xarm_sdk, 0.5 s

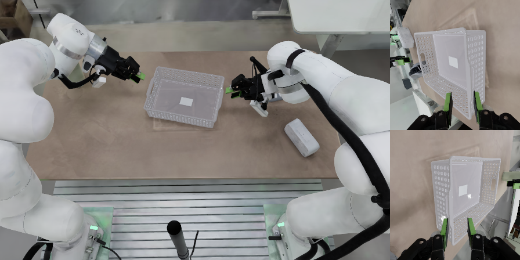R 456 -167 125, 14 75 -65, 11 64 76, 30. L 530 180 122, -16 -73 -66, 16 64 -75, 33. Camera -173 -26 1063, 45 0 -89, -1 -100 0
right.set_servo_cartesian([456.1, -166.9, 125.3, 130.4, 0.8, 169.7])
right.set_gripper_position(307)
left.set_servo_cartesian([529.7, 180.0, 121.6, -131.5, 0.5, 167.0])
left.set_gripper_position(332)

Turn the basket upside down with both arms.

right.set_servo_cartesian([456.3, -165.4, 109.5, 130.1, 0.3, 168.0])
left.set_servo_cartesian([530.1, 177.2, 107.9, -129.9, -0.1, 168.0])
left.set_gripper_position(331)
